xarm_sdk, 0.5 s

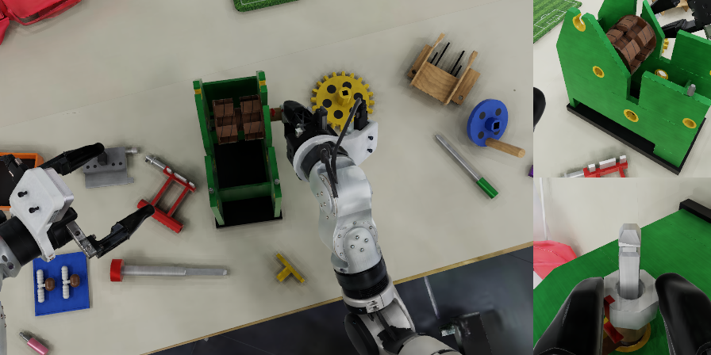R 403 -71 121, 82 11 -56, -57 11 -82, 25. L 341 151 228, 39 -86 -32, -91 -41 0, 81. Camera 149 32 835, 24 -7 -97, -27 -96 0
right.set_servo_cartesian([403.3, -71.3, 121.1, -124.3, 8.6, -88.4])
right.set_gripper_position(257)
left.set_servo_cartesian([340.9, 151.2, 228.5, -179.5, -71.1, -66.0])
left.set_gripper_position(841)

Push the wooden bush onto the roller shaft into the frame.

right.set_servo_cartesian([405.6, -66.8, 120.6, -128.1, 9.2, -88.0])
right.set_gripper_position(0)
left.set_servo_cartesian([340.9, 151.2, 228.5, -179.2, -71.1, -66.3])
left.set_gripper_position(850)
